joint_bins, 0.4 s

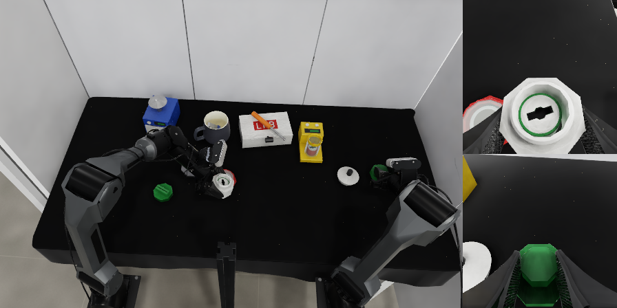R joints -51 101 -41 -83 -49 41, 349 -467 59, 85 15 -50, 15 -99 -4, 30. L joints -27 103 -70 -44 59 92, 271 23 84, -16 -62 -77, -99 12 11, 62. Camera -243 -19 961, 58 1 -81, 2 -100 0

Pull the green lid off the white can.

127 137 121 133 129 122 50 128 128 128 128 128 128 130
